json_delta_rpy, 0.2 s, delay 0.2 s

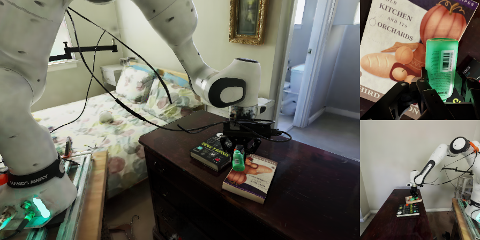R 604 13 60, -1 0 -100, -91 41 1, 39. Camera 280 -536 520, 19 88 -43, 97 -24 -6

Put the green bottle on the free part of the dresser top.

{"arm": {"position": {"x": -6.5, "y": 26.8, "z": 0.0}, "rotation": {"roll": -0.1, "pitch": -0.2, "yaw": -0.6}, "grip": 0.00}}
